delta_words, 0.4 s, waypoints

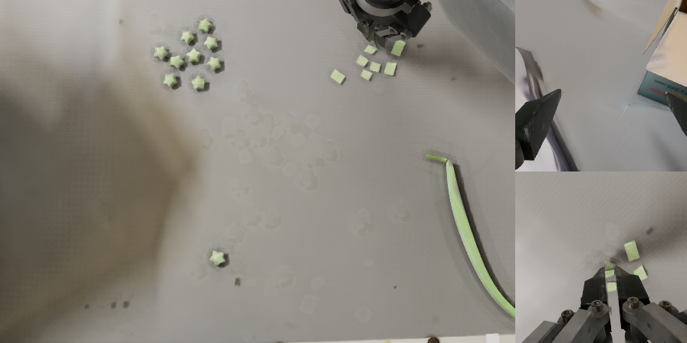R 57 837 325, 0 100 0, 80 0 -60, 10. L -774 602 163, 41 59 70, 87 -1 -50, 88. Camera 857, -8 97 22, 100 8 0

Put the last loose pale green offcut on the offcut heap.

R right 6 down 5 away 1 tipaway 0 open 15
